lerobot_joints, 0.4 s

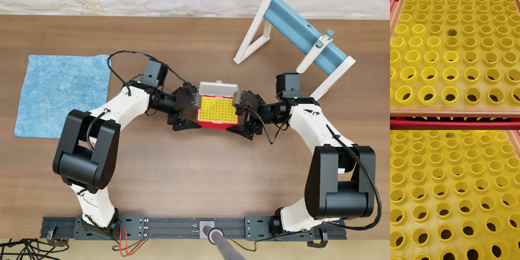R joints 0 100 56 -33 -50 -67, 324 -114 95, 15 77 -63, 97 -24 -6, 84. L joints -18 114 69 -26 57 64, 333 -10 92, -9 -85 -52, -100 7 6, 81. Camera 28 12 899, 30 -1 -95, 1 -100 2
{"right_j1.pos": 0.4, "right_j2.pos": 99.5, "right_j3.pos": 55.8, "right_j4.pos": -32.5, "right_j5.pos": -50.3, "right_j6.pos": -67.3, "right_grip.pos": 87, "left_j1.pos": -18.4, "left_j2.pos": 113.7, "left_j3.pos": 68.9, "left_j4.pos": -26.2, "left_j5.pos": 56.6, "left_j6.pos": 63.6, "left_grip.pos": 85}

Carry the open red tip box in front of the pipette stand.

{"right_j1.pos": -8.9, "right_j2.pos": 92.7, "right_j3.pos": 49.9, "right_j4.pos": -37.5, "right_j5.pos": -52.1, "right_j6.pos": -76.2, "right_grip.pos": 60, "left_j1.pos": -25.7, "left_j2.pos": 112.1, "left_j3.pos": 69.4, "left_j4.pos": -21.6, "left_j5.pos": 53.7, "left_j6.pos": 59.2, "left_grip.pos": 60}
